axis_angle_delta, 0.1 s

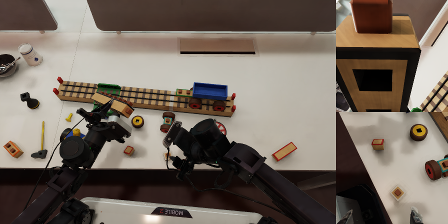R 215 -2 197, 22 62 -76, 92 -40 -6, 51. L 318 195 266, 95 -30 -2, -19 -56 -80, 31. Camera 15 5 878, 43 4 -90, 8 -100 0

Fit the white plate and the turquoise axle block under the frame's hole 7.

right position: 0.0 0.1 2.9; rotation: 0.41 -0.69 0.59 13.5; gripper: 5.1
left position: -0.3 -2.9 -0.4; rotation: 0.11 0.30 -0.95 8.2; gripper: 0.0
